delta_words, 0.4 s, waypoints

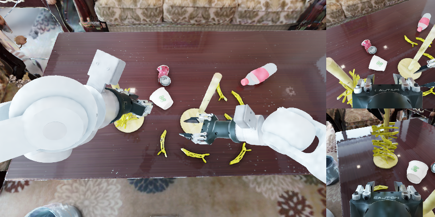R 75 554 204, -70 66 27, 36 0 93, 50. L -54 436 245, 28 81 52, 88 0 -47, 49. Camera 707, 1 89 45, 100 -1 0

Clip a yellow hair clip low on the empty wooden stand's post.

R right 113 down 90 near 76 tipnear 3 cw 4 tipright 7 open 1 L right 139 up 67 away 14 tipaway 6 cw 27 tipright 5 open 1
